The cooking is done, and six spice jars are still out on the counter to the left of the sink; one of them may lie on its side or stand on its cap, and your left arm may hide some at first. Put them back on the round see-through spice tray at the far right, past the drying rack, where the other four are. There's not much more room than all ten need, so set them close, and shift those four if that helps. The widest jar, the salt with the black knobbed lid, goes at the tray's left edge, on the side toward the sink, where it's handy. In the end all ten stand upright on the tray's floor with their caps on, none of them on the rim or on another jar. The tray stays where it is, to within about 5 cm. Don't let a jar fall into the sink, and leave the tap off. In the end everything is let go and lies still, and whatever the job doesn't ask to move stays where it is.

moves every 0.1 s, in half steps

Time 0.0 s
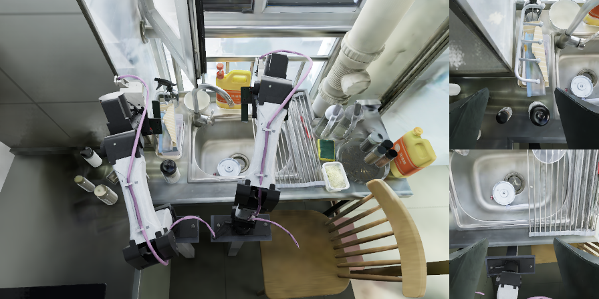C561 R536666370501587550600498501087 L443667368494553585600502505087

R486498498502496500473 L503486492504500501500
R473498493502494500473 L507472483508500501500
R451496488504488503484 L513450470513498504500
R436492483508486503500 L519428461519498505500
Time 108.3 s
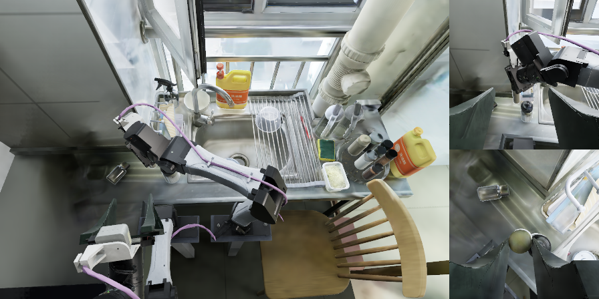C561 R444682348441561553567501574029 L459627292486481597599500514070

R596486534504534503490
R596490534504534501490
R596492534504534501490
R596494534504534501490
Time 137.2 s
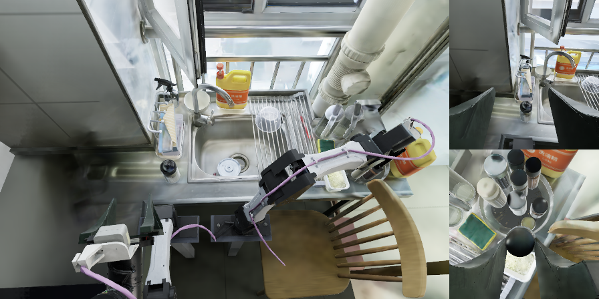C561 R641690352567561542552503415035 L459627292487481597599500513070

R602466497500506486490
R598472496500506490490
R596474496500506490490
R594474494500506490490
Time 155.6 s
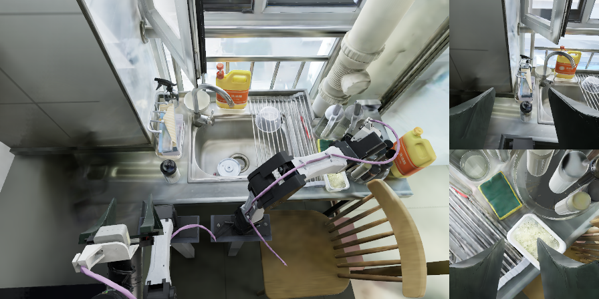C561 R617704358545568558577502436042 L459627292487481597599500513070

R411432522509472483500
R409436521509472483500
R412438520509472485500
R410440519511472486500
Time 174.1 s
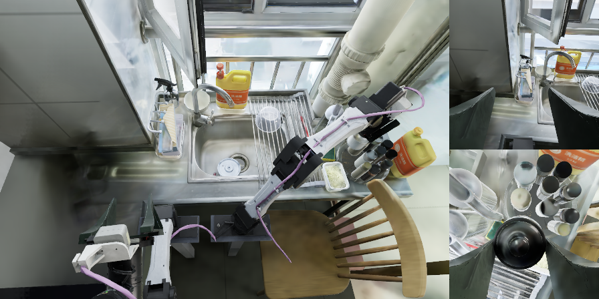C561 R636686374564571530542500409062 L459627292487481597599500513070

R521516481499508504490
R515514482499506504490
R513512482500506502490
R511510484
R511510484
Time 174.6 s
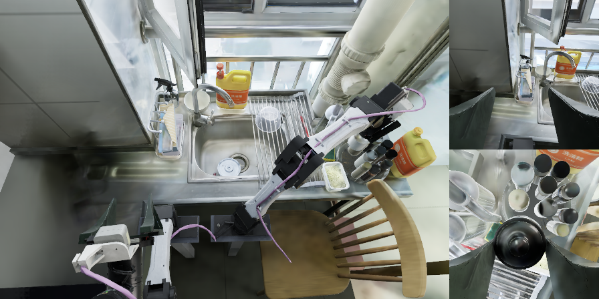C561 R637687373564572528541500409062 L459627292487481597599500513070

R511510486
R510510488
R506510491
R502510498
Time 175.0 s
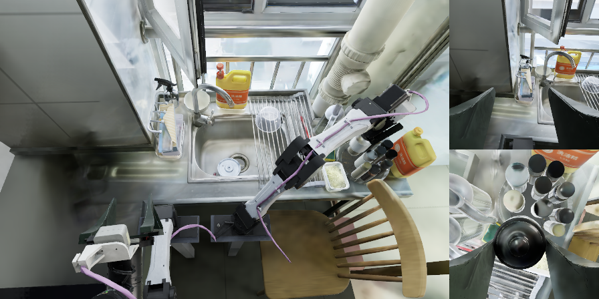C561 R638687371564572527539500408062 L459627292487481597599500513070

R500508500
R500508502
R500508502
R498506502
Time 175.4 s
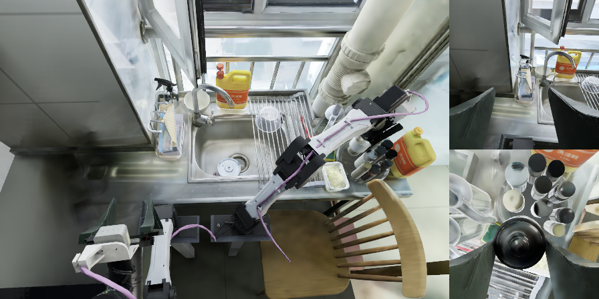C561 R638688371564572527539500408062 L459627292487481597599500513070

R498504500
R498504500
R498504500
R498504500
R498504500
R498504500
hold
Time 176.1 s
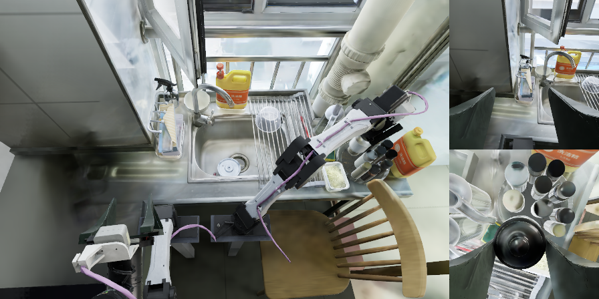C561 R638688371564572527539500408062 L459627292487481597599500513070

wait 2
R500500500
R502500498
R507500497
R509500493
R505512493
R497522491
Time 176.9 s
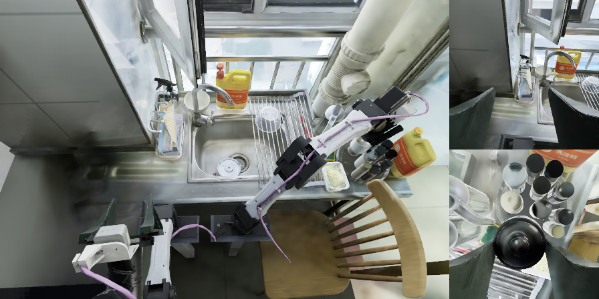C561 R640690371564572526538500407062 L459627292487481597599500513070

R489532492
R480526488
R485516491
R489510494505498493490
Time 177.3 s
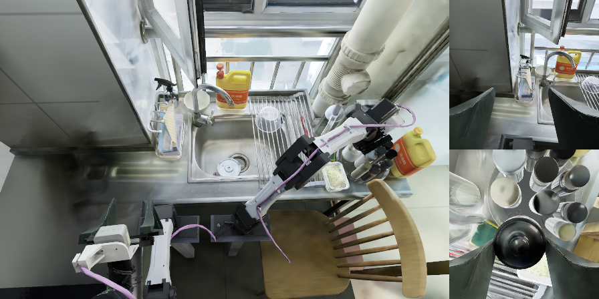C561 R638705370561576524538499407062 L459627292487481597599500513070

R494512499506498491490
R500516502505498493490
R500500500505498493490
R502498502505498495490
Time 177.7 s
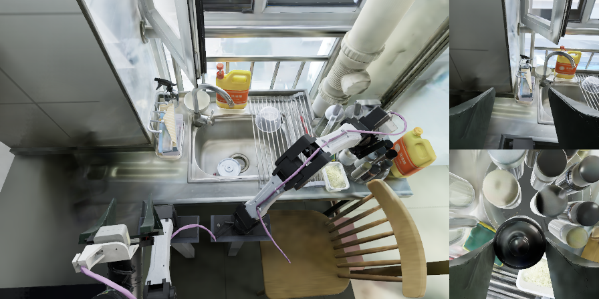C561 R639712370562574525538499407062 L459627292487481597599500513070

R504500503505498495490
R500502502
R498508500
R498510502
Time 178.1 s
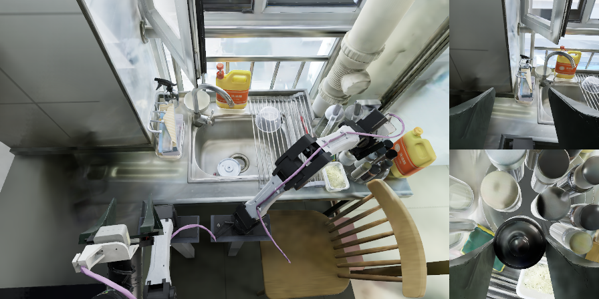C561 R639715370563573526538500407062 L459627292487481597599500513070

R498512502
R498508502
R498508502
R498510502
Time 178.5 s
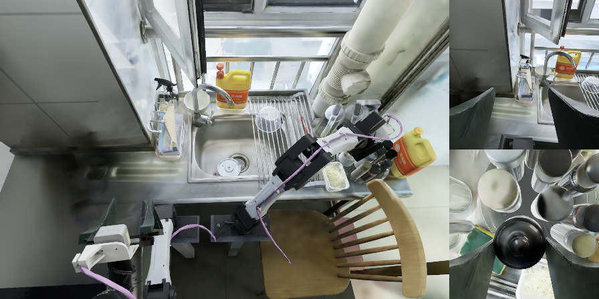C561 R639717370564572526538500407062 L459627292487481597599500513070

R498514502
R501512504
R503512505
R503510505
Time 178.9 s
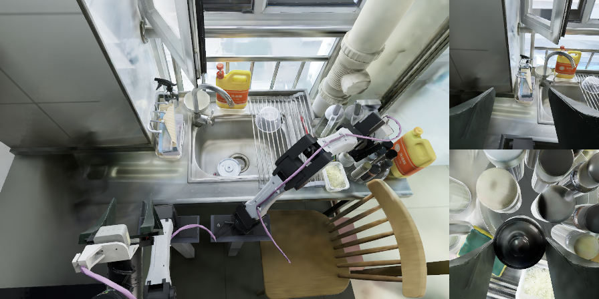C561 R640718370564572526538500407062 L459627292487481597599500513070

R503508505
R501508504
R501508504
R501508504
R501508504
R501508504
R501508504
R502506502
R502506502
R500506502
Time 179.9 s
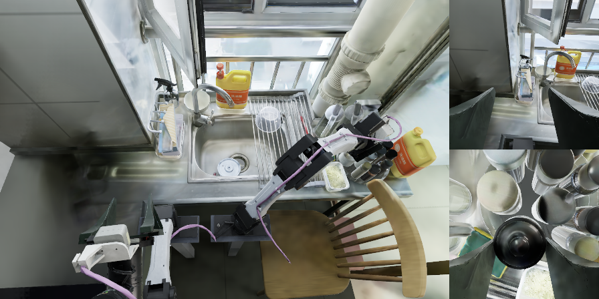C561 R640718371564572527538500407062 L459627292487481597599500513070

R500506502
R498506500
R498506500
R498506500
R498506500
R498506500
R498504500
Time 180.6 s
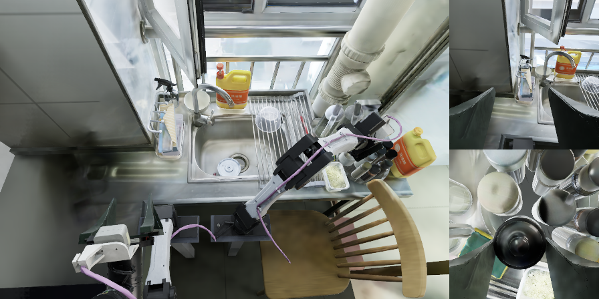C561 R640718371564572527538501407062 L459627292487481597599500513070

R498506500498500500514
R498506500498500500507
R496504497498500502506
R496496499
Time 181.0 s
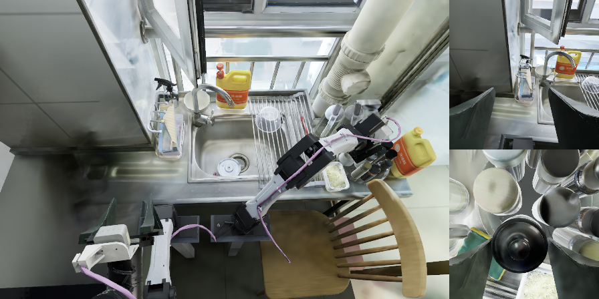C561 R640720371563573526538500408069 L459627292487481597599500513070

R498488500
R498488500
R498488500
R496474499
R492460499
R494430501
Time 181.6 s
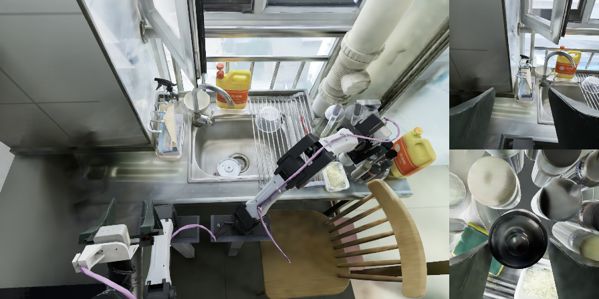C561 R638721370560576524538499408069 L459627292487481597599500513070

R497400504506500491500
R500378502509498485500
R498366500511498482500
R493360491517490472500
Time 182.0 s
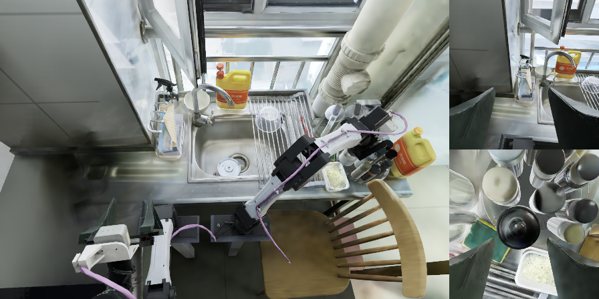C561 R637708369562574526539499408069 L459627292487481597599500513070

R490360484520482465500
R484374473521476459500
R480400462518474463500
R483452471508480479500
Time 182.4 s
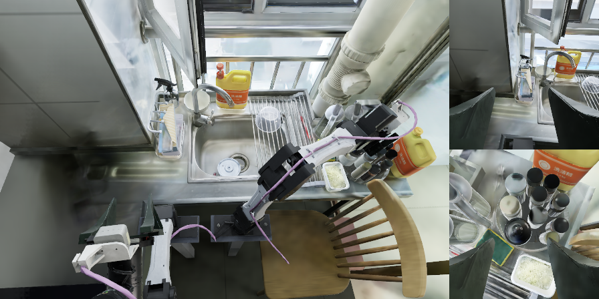C561 R637687366574554541548501412069 L459627292487481597599500513070

R486488486501486492500
R490506498500492498500
R492506497
R495500495
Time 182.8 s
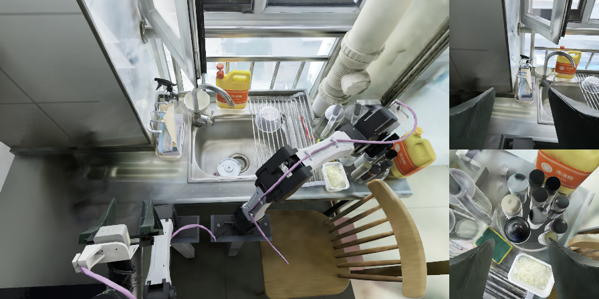C561 R636688365572553544552500414069 L459627292487481597599500513070

R495496495
R495494493
R499490494
R501490496
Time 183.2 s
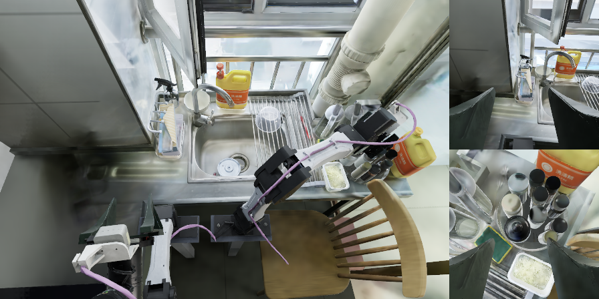C561 R635687365573552544552500415069 L459627292487481597599500513070

hold
hold
hold
hold
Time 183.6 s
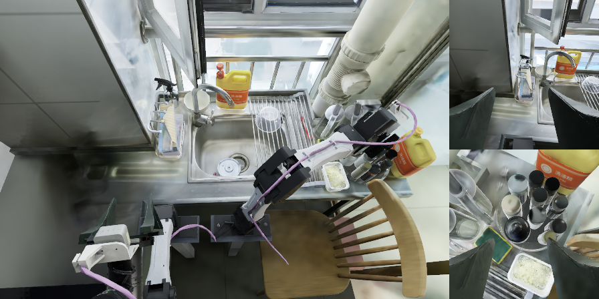C561 R636687365573552544552500414069 L459627292487481597599500513070

hold
hold
hold
hold
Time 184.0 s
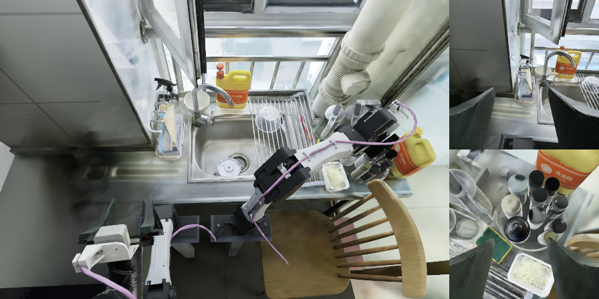C561 R636687365573552544552500414069 L459627292487481597599500513070

hold
hold
hold
hold
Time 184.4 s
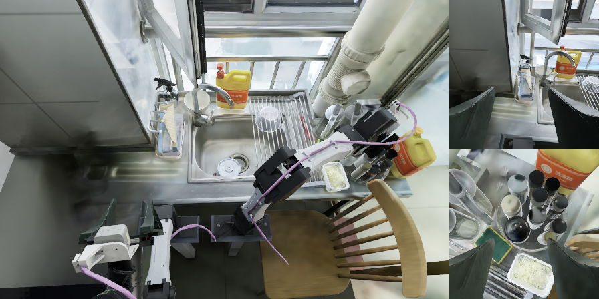C561 R636687365573552544552500414069 L459627292487481597599500513070

done
